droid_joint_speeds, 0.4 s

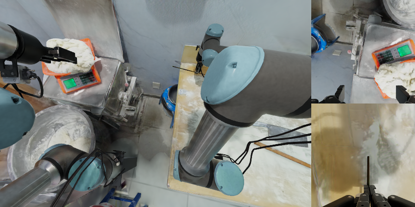R joints 79 -64 101 -127 -90 -84, 614 -261 51, -1 0 -100, -95 31 1, 4. L joints 73 -127 112 -103 -81 -15, 371 334 428, 48 1 -88, 0 100 2, 88. Camera 72 -2 767, 38 2 -92, 2 -100 -2

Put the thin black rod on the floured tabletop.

[-0.39, -0.20, 0.19, 0.01, 0.00, -0.40, 1.00, 0.00, 0.00, 0.00, 0.00, 0.00, 0.00, 0.00]
